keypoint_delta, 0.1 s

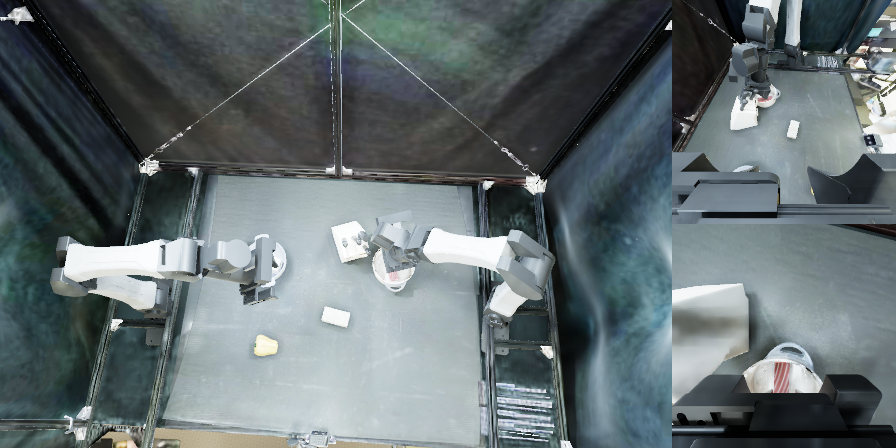R 146 1309 399, -15 95 29, 96 8 26, 33. L -163 1102 302, 75 66 2, 3 1 -100, 74. Camera 1341, -1 93 38, 100 1 0

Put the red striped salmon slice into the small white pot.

R491455504486495502495499504 L500500500500500500500500500
